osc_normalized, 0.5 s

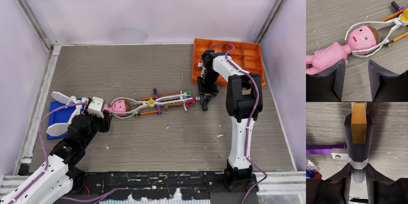R 369 -240 22, -7 9 -99, 1 -100 -9, 24. L 256 192 130, 89 -32 -34, -34 -94 0, 37. Camera -162 -9 962, 49 1 -87, -1 -100 -2

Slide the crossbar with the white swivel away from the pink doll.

[-0.003, 0.080, -0.005, 0.003, -0.001, 0.004, 1.00, 0.000, 0.000, 0.000, 0.000, 0.000, 0.000, 0.15]
